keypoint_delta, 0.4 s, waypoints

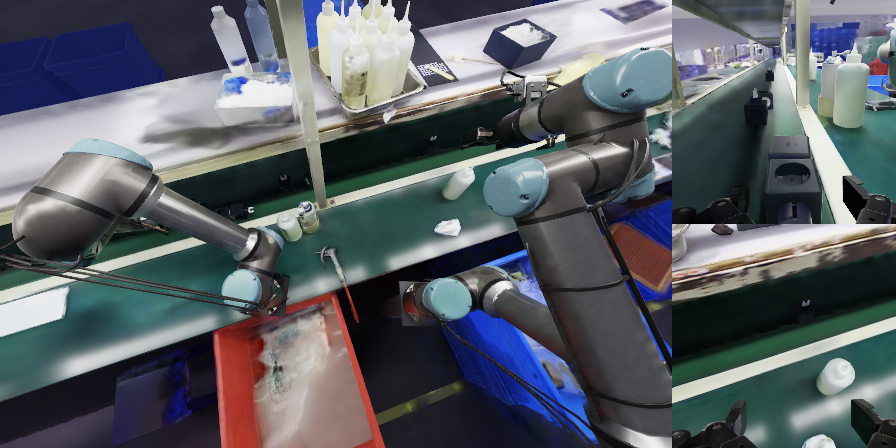R 381 449 429, 1 87 49, 100 -1 -2, 87. L -560 796 409, 91 31 27, 29 0 -96, 80. Camera 873, -2 91 41, 100 2 0

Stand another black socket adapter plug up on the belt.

R500500500496500500505500500 L526507509489532492487532501
